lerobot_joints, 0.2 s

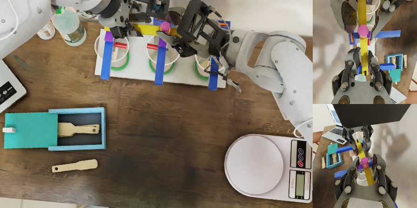R joints -27 -57 20 -74 -35 -35 7, 524 23 221, 27 92 -27, 96 -28 0, 38. L joints 5 -64 -7 -62 20 -56 -51, 519 79 196, 0 -47 -88, -100 0 0, 20. Camera 227 -1 1007, 16 2 -99, 14 -99 0
{"right_j1.pos": -27.4, "right_j2.pos": -57.0, "right_j3.pos": 20.3, "right_j4.pos": -73.9, "right_j5.pos": -34.9, "right_j6.pos": -35.0, "right_j7.pos": 6.6, "right_grip.pos": 31, "left_j1.pos": 4.9, "left_j2.pos": -63.6, "left_j3.pos": -7.5, "left_j4.pos": -61.7, "left_j5.pos": 19.9, "left_j6.pos": -55.7, "left_j7.pos": -50.5, "left_grip.pos": 16}

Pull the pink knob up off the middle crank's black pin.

{"right_j1.pos": -27.5, "right_j2.pos": -57.1, "right_j3.pos": 20.2, "right_j4.pos": -73.9, "right_j5.pos": -35.1, "right_j6.pos": -34.9, "right_j7.pos": 6.4, "right_grip.pos": 0, "left_j1.pos": 4.8, "left_j2.pos": -63.6, "left_j3.pos": -7.4, "left_j4.pos": -61.7, "left_j5.pos": 19.9, "left_j6.pos": -55.7, "left_j7.pos": -50.5, "left_grip.pos": 0}
